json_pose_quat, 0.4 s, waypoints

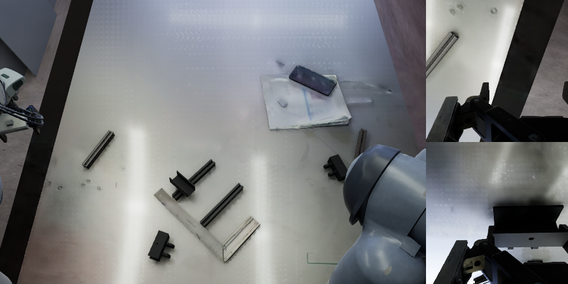R 375 -546 22, 51 17 -85, -33 94 0, 77. L 497 500 173, 0 0 -100, -34 94 0, 88. Camera -59 -81 1105, 52 3 -85, 6 -100 0
{"right": {"position": [0.375, -0.546, 0.022], "rotation": [0.274, -0.160, 0.947, 0.044], "gripper": 0.077}, "left": {"position": [0.497, 0.500, 0.173], "rotation": [0.002, 0.170, -0.985, 0.002], "gripper": 0.088}}

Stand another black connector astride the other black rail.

{"right": {"position": [0.377, -0.542, 0.075], "rotation": [0.271, -0.157, 0.948, 0.049], "gripper": 0.037}, "left": {"position": [0.496, 0.501, 0.173], "rotation": [0.000, 0.169, -0.986, 0.001]}}
